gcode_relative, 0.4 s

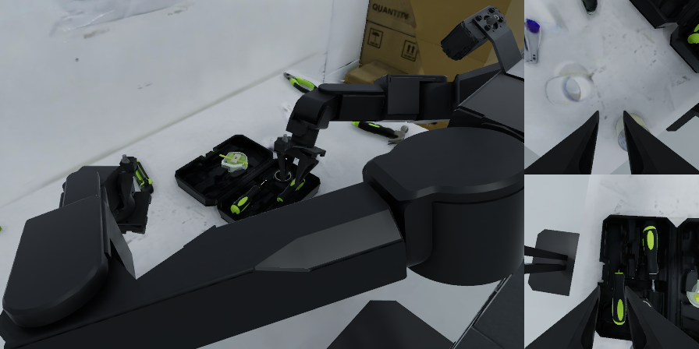R 381 -8 84, -9 47 -88, 99 14 -3, 36. L 478 347 118, 18 -19 -96, -71 -70 0, 34. Camera -56 514 708, 53 -52 -67, -70 -71 0

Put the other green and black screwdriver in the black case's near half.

T1 G91 G1 X-16.7 Y-48.4 Z44.0 A-0.1 B0.0 C-0.4 S36.5
T2 G91 G1 X0.0 Y0.0 Z0.0 A0.0 B0.0 C0.0 S34.8
